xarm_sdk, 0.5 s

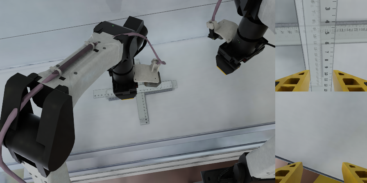R 300 -267 128, -3 0 -100, 47 -88 -2, 48. L 302 39 67, -4 3 -100, -100 3 4, 27. Camera 9 -3 717, 39 2 -92, -14 -99 -8
right.set_servo_cartesian([299.5, -267.1, 128.3, -179.1, 1.6, 28.1])
right.set_gripper_position(434)
left.set_servo_cartesian([301.6, 38.5, 67.4, 177.6, 1.7, -91.5])
left.set_gripper_position(242)

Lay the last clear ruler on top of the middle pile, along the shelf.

right.set_servo_cartesian([297.2, -293.0, 140.6, -180.0, 0.8, 21.5])
right.set_gripper_position(437)
left.set_servo_cartesian([314.9, 6.5, 62.3, 179.2, 0.6, -90.6])
left.set_gripper_position(199)
